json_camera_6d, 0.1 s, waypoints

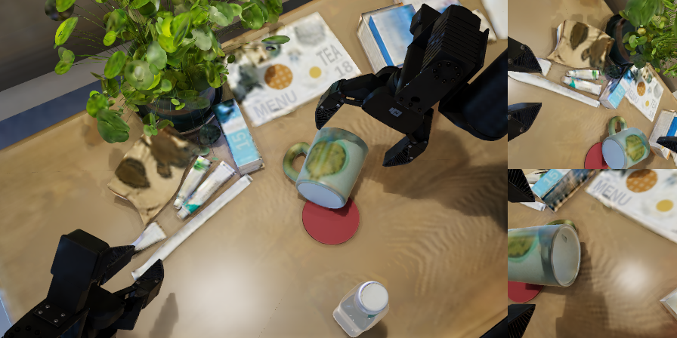R 144 -30 873, -36 44 82, 87 47 13, 108. L -148 124 771, 31 -29 90, 89 42 -17, 38. Camera 882, 0 -38 -92
{"right": {"position": [0.144, -0.030, 0.873], "rotation": [0.330, -0.764, 0.555, 0.871, 0.473, 0.133], "gripper": 0.108}, "left": {"position": [-0.148, 0.124, 0.771], "rotation": [0.327, -0.859, -0.395, 0.891, 0.419, -0.174], "gripper": 0.038}}

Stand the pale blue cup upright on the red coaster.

{"right": {"position": [0.136, -0.023, 0.881], "rotation": [0.329, -0.758, 0.563, 0.866, 0.480, 0.140], "gripper": 0.108}, "left": {"position": [-0.168, 0.125, 0.769], "rotation": [0.326, -0.862, -0.387, 0.897, 0.412, -0.162], "gripper": 0.039}}
